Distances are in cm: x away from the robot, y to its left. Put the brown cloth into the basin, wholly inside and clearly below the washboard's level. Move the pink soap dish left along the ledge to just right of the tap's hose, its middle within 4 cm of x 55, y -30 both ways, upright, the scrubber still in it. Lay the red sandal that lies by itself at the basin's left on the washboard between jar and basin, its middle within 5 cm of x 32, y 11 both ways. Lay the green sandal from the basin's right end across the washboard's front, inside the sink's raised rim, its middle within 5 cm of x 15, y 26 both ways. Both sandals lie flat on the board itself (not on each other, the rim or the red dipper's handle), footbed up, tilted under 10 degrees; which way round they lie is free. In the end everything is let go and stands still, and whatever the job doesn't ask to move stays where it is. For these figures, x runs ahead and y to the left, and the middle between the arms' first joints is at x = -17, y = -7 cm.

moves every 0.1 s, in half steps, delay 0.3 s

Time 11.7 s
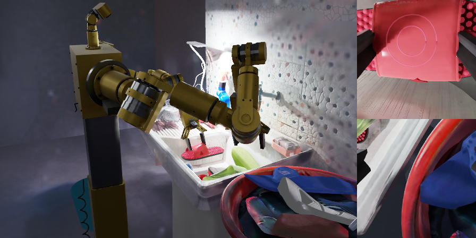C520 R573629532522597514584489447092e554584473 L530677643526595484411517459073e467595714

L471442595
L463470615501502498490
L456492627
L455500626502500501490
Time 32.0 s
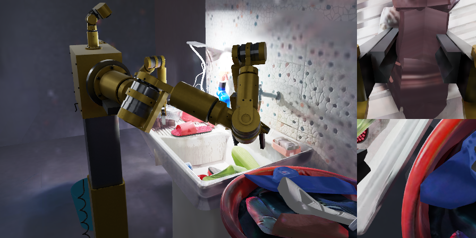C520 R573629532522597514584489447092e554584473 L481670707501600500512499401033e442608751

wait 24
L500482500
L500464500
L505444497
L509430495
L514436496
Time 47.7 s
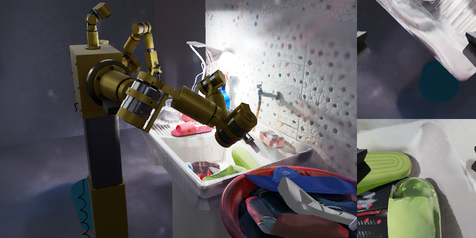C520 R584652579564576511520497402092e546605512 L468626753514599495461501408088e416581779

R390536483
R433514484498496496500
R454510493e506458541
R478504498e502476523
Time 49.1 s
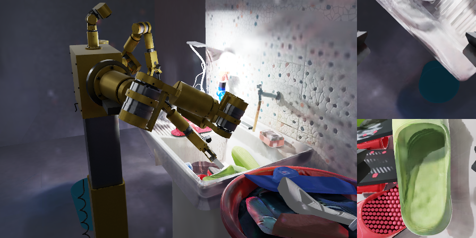C520 R551670573565575516522501402092e544602521 L468626753514599495461501408088e416581779

R500540497
R498534496
R500530497
R500528497e499498504
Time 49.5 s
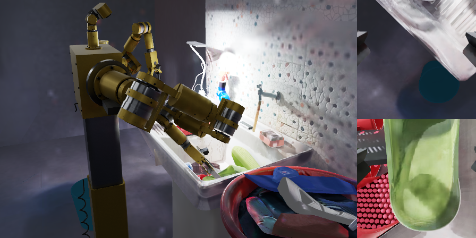C520 R549681572565575516523500403092e543606519 L468626753514599495461501408088e416581779

R500518497499500502460e501494508
R502502501500500500460
R502498501500502500460
R500500500500500500460
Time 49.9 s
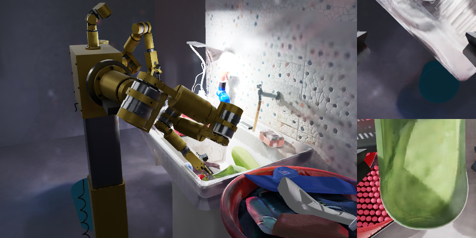C520 R548688571564575515523500403087e542608519 L468626753514599495461501408088e416581779

R499500502500500500460
R498500499500500500460
hold
hold
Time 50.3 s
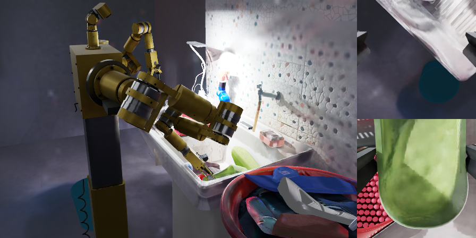C520 R548688572564575515523500403079e542607519 L468626753514599495461501408088e416581779

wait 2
R500476500
R500452500
R500424503
R500404503
R495392516501494498490e522398552
R487388528501488498490e522318580
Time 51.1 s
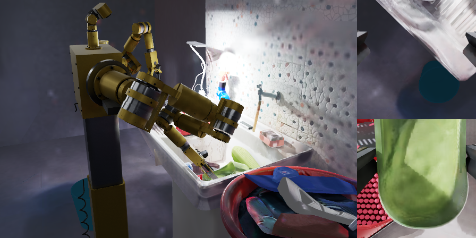C520 R548681571564576515522500403079e543603521 L468626753514599495461501408088e416581779

R478396565504470495490
R471414593503454493490
R461442602503448493490
R461456605503446493490e459366526
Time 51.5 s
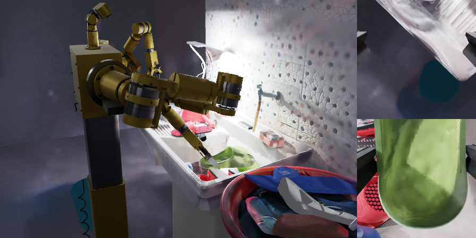C520 R544662574561577519529500404079e546580532 L468626753514599495461501408088e416581779

R457464604502446494490e478414498
R455468603504446495490
R449476600504448498490
R452476597504450498490
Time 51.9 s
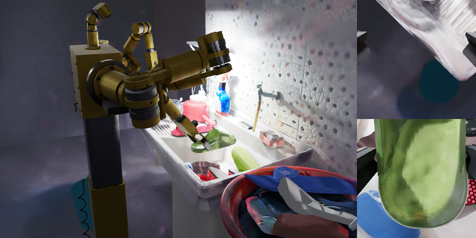C520 R532651598549575545568500426079e542547539 L468626753514599495461501408088e416581779

R448478602501448498490
R447480606501450498490
R449482610503456500490e506508492
R443488608504458501490e504520508
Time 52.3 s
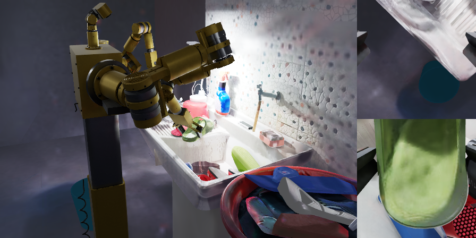C520 R520648617529574560590500456079e542541535 L468626753514599495461501408088e416581779

R440494606503462503490
R437496609502464501490
R438500612503468500490e479542555
R436506608502472501490e479566558
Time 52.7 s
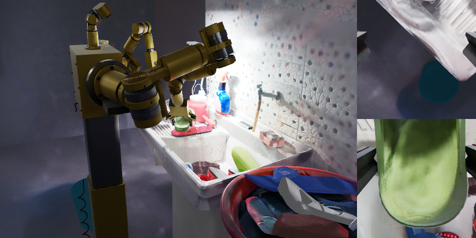C520 R506645643505573569600500494079e542542536 L468626753514599495461501408088e416581779

R429512607500474503490
R426510610502476504490
R428518601502478504490
R429528597501480506490e441616563
